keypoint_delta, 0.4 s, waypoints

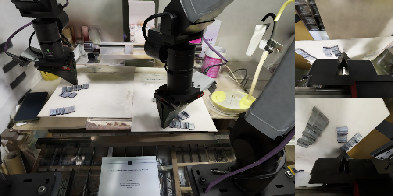R 64 330 330, 9 99 -5, 56 -9 -83, 0. L -232 328 504, -3 100 7, -3 -7 100, 0. Camera 347, 3 61 79, 100 -4 0

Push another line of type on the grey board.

R500500500499499501499499501 L500502507500499503499500503
